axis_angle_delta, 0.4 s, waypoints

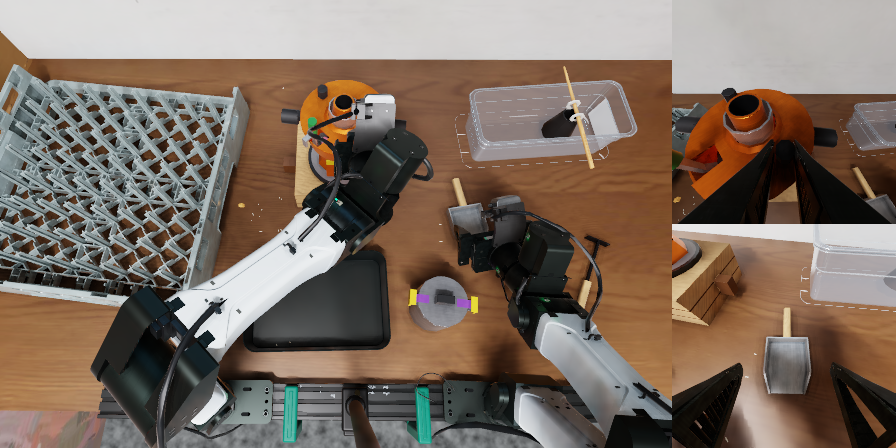R 313 -236 69, 77 16 -62, 20 -98 0, 89. L 422 -12 227, 90 -3 -43, -3 -100 0, 17. Camera 64 35 789, 33 1 -94, 1 -100 0

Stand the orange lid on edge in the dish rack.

right rotation: 0.82 0.07 -0.57 0.1; gripper: 9.0
left position: -0.5 0.7 5.7; rotation: -0.43 -0.85 0.30 0.6; gripper: 0.0
